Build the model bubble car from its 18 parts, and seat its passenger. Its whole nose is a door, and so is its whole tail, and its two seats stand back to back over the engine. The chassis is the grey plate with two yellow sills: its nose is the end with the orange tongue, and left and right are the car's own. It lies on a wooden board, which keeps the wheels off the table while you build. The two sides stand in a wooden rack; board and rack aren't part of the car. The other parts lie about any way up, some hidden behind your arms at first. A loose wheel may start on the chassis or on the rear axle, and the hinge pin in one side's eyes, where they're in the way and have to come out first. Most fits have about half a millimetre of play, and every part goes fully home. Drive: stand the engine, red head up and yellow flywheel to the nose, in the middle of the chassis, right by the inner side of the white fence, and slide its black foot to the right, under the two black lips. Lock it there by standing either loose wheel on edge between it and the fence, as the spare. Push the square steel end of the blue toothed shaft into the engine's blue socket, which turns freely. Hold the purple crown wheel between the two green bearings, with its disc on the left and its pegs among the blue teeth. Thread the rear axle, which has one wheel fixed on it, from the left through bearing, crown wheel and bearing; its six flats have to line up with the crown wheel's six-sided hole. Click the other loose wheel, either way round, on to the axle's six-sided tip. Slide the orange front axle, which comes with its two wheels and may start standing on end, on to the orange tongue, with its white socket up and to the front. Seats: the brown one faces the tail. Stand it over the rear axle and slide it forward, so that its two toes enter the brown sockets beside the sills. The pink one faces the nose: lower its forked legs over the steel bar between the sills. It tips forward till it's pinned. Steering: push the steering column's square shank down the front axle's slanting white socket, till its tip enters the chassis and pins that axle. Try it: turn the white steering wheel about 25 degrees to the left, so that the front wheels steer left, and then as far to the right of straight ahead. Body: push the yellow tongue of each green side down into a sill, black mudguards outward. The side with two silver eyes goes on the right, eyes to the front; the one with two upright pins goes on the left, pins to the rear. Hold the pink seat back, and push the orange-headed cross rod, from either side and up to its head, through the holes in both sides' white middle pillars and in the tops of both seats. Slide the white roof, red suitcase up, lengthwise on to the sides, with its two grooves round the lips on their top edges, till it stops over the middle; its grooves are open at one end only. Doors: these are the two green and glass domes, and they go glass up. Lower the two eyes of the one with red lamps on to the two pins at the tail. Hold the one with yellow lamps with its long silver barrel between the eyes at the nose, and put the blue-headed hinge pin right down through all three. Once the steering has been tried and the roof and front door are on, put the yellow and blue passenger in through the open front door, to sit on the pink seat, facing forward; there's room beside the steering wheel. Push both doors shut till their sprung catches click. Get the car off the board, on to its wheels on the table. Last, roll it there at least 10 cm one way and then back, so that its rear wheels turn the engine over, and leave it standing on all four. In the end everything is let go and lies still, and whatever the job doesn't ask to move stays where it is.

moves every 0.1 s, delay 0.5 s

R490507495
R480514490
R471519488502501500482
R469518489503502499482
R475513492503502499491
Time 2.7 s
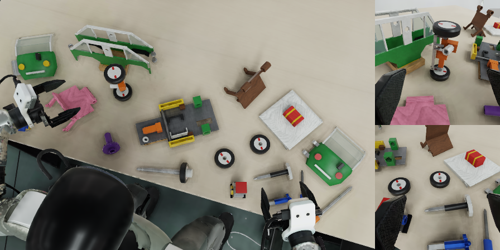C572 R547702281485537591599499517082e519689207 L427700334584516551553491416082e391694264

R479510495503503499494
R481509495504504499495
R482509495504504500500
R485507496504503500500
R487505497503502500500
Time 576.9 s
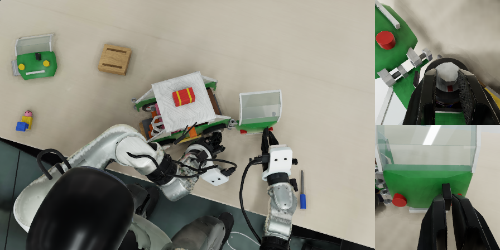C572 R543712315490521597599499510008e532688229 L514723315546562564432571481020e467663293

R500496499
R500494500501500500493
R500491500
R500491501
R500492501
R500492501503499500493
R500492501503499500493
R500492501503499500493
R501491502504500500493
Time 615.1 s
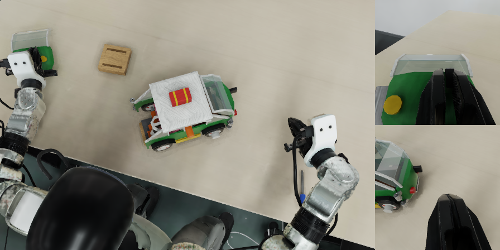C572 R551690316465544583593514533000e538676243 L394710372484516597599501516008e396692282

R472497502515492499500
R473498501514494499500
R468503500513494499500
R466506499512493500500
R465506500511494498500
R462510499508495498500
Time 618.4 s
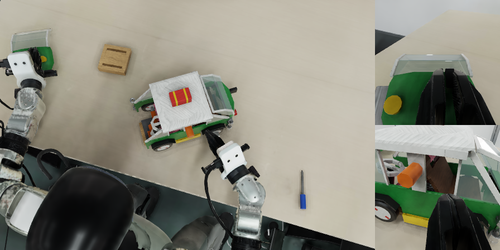C572 R506705313447512584584497554000e521700229 L394711371484516597599501516008e396692282

R494503511500501498500
R494503510
R494503509
R497502506
R498501506
R498501507
R498501506
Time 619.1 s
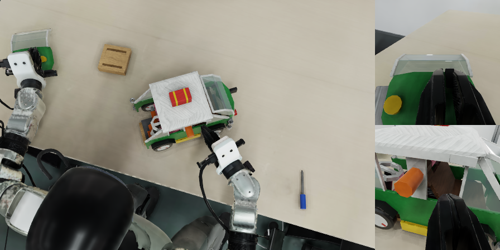C572 R503705316447512584584496554000e520701231 L394711371484516597599501516008e396692282

R497501503
R497500502
R496499501
R495498501
R495498500
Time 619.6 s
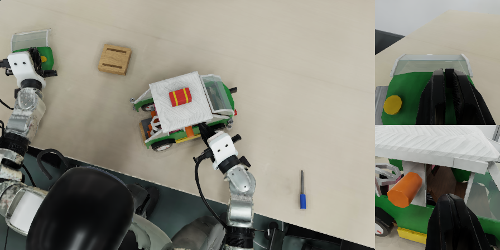C572 R501705319447512584584496554000e520702234 L394711371484516597599501516008e396692282

R496499499
R497500499
R497500500
R497500500
R497500500
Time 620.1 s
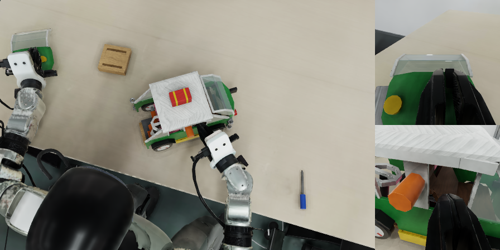C572 R500706320447512584584496553000e520702234 L394711371484516597599501516008e396692282

R497500500
R498500500
R498500500
R498500500
hold
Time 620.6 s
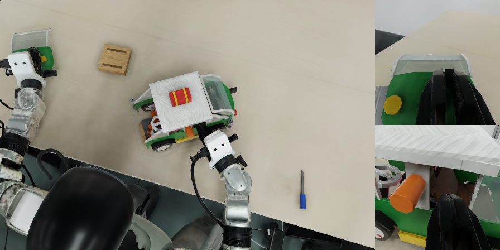C572 R500706320448512585585495552000e519702234 L394711371484516597599501516008e396692282

R502499500
R506500499501499501500
R509500493
R512499488
R514497485
R515493488502503499500
R513492490502503499500
R510494495502502500500
R510494496
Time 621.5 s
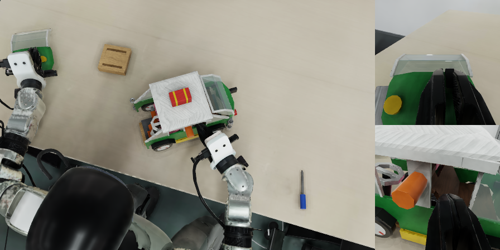C572 R500706318446512583583496555000e520702234 L394711371484516597599501516008e396692282

R510495495
R512497494501503500500
R511496494501503499500
R511495494502503499500
R509495496
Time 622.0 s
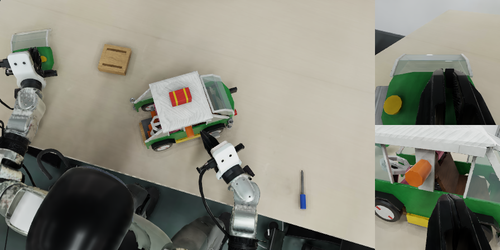C572 R503706313445512583583496555000e520701229 L394711371484516597599501516008e396692282

R507496498
R506496500
R506497500
R507497500
R507497500
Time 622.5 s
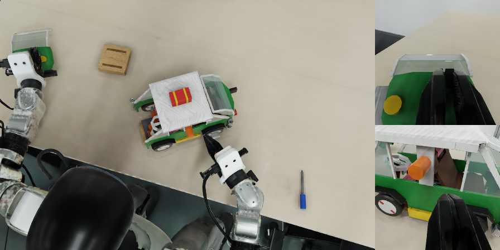C572 R505706310446512583584496555000e520700226 L394711371484516597599501516008e396692282

R505498501
R503499501
hold
hold
hold
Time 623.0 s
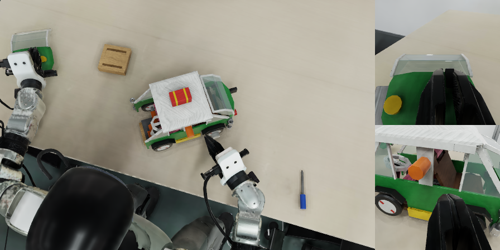C572 R506705310446512584584495554000e520700226 L394711371484516597599501516008e396692282

hold
L509487506505504503493
L518475512510508507493
L528463515514512510493
L530462514515513512493
L533462510515513512493
L535461508515513512493
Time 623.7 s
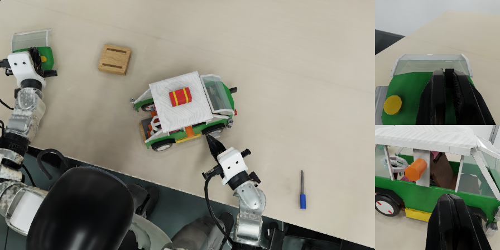C572 R507704310448511584585495553000e521700225 L394710372484516597599501516008e396692282

L536461504515513512493
L539461501516513512493
L540462497516513512493
L541462495516513512493
L541463492516512512493
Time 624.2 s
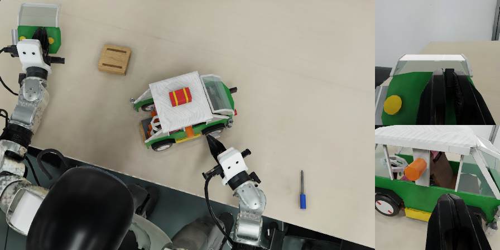C572 R507705310448511584585495553000e521700225 L406694378500494600599513500008e397690286

L541464490516512512493
L541466487516512513493
L540467486516512513493
L540470483516512513493
L540471481516511512493
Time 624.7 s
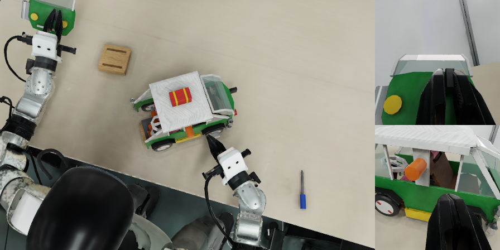C572 R507705310448511584585495553000e521700225 L422677378522473594594531487008e399688290

L538475479516511512493e506499506
L536477479516510511493e506499506
L525483485511507508493
L525483484512507508493
L528484481512508510493
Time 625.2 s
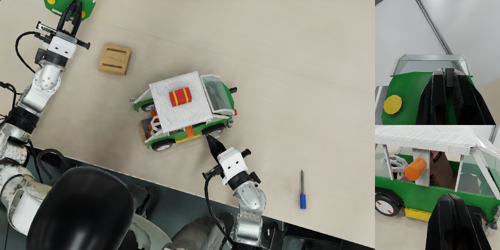C572 R507705310448511584585495553000e521700225 L441661371546457578582554482008e400685294

L523486484510506507493
L524488482511506508493
L527488479513507510493
L521490483510506507493
L521491481510506508493
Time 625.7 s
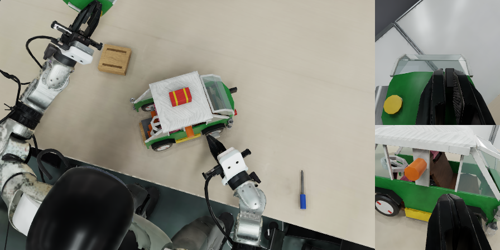C572 R507705310448511584585495553000e521700225 L452654364560452564571568484008e401683296

L524491479512507510493
L530490473516508512493
L530493473516508513493
L528496473516507513493
L526497473516507513493
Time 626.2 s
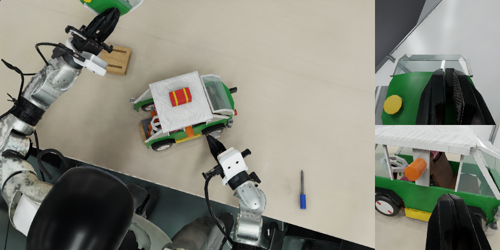C572 R507705310448511584585495553000e521700225 L462649356572452549560580490008e402681298

L525500474516506513493
L524502475517506514493
L522504476517506514493
L520505477516505514493e507497506
L519508480516504513493e507498505
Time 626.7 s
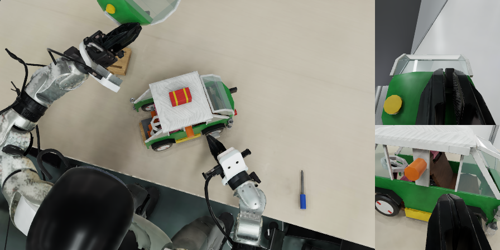C572 R507705310448511584585495553000e521700225 L474646345586458530543590504008e404678301

L517506481516504512493
L515506482517504513493
L515510483516503514493
L513512486517502514493
L512512488517502513493
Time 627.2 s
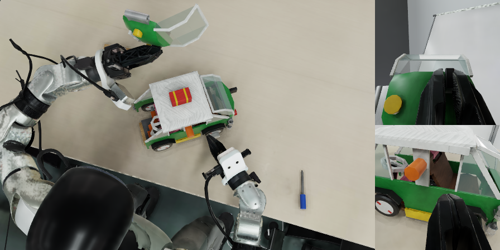C572 R507705310448511584585495553000e521700225 L484649333596474512522594525008e405674303

L510513491517502513493
L509513493516501513493
L507514495516500513493
L506513497517500513493
L504513500517499513493
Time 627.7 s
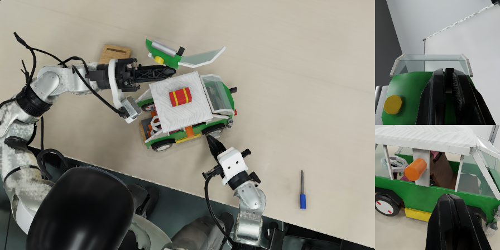C572 R507705310448511584585495553000e521700225 L490653325600494502504587549008e407671305

L503512502517499513493
L501512504517498512493
L501511506517498512493
L499510509517497512493
L498509510518497512493
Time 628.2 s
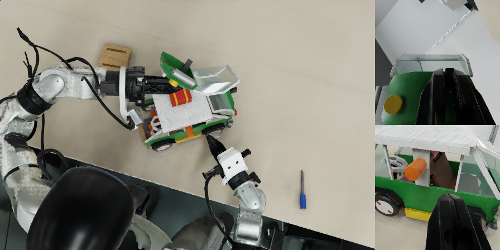C572 R507705310448511584585495553000e521700225 L493660322599516502488570570008e409668306

L495508513518496512493
L494506514518496511493
L493504516517495510493
L493503516516495509493
L495500513512496507493
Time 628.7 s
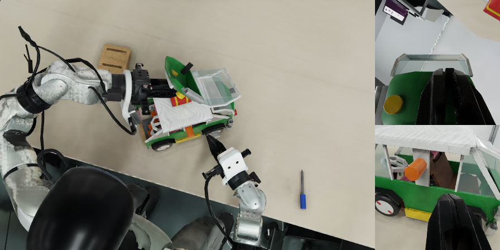C572 R507705310448511584585495553000e521700225 L493667323593535511474544586008e410664307

L496498511510497505493
L497497510508498503493
L497497510507497502493
L497496509507498502493
L497496508507498502493
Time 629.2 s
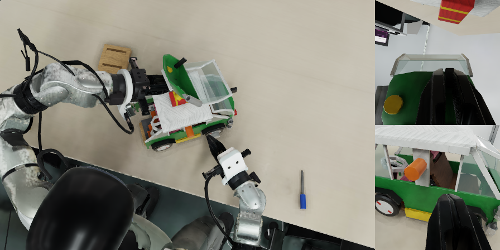C572 R507705310448511584585495553000e521700225 L489671329585547526463516592008e410661307

L497496509506498502493
L501495505504499500493
L502494504
L503494502
L503494502
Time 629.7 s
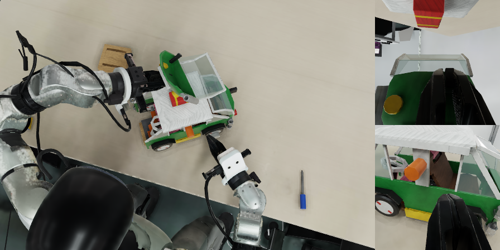C572 R507705310448511584585495553000e521700225 L486672332580549534460503591008e409660306

L503494502
L503494502
L503495502
L502497502
L501498501
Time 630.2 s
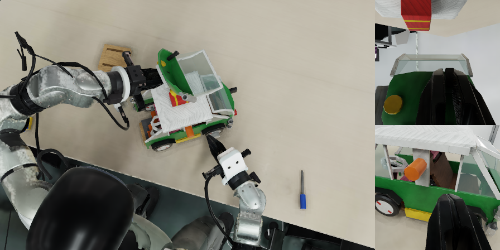C572 R507705310448511584585495553000e521700225 L485672333578550537459498591008e409659306

hold
hold
hold
R505486504503502498500
R510473507506504496500
R509463508508504495514
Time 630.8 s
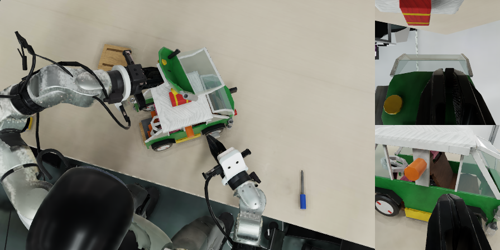C572 R507705310448511584585495553000e521699226 L486671334579549537459498591008e409659306

R507462507508504495508
R503456505509504493517
R500450503510505492512
R494445500511504491523
R490444498510504491517
R485449494510503489512
R482454491509502488505
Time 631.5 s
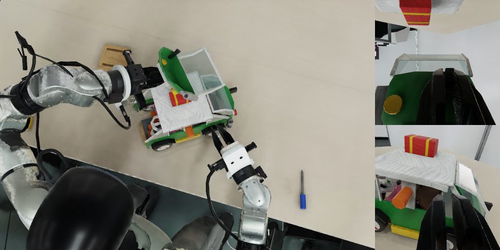C572 R510692313453507588586484548011e524697228 L486671334579549537459498591008e409659306

R480467489507502487500
R479477488506502487500
R488490492503502492500
R497497497501502497500e504492498
R503500501e502495496
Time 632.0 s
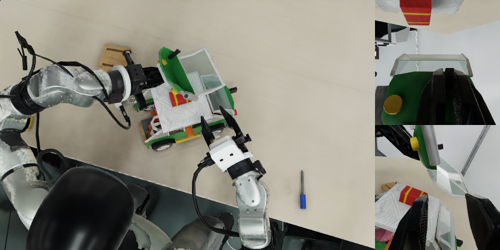C572 R505668313457499590584462539038e531691232 L486671334579549537459498591008e409659306

R503500501
R503500502
R503501502
R503501502
R502500501
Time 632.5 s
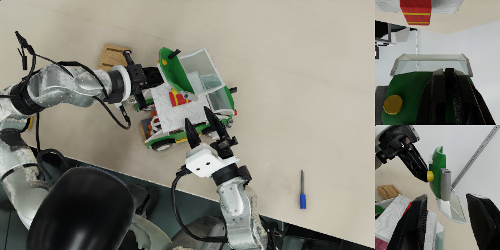C572 R499660309458498591578448535039e534686234 L486671334579549537459498591008e409659306

hold
hold
hold
R498499507501499500487
R495497514501499499487
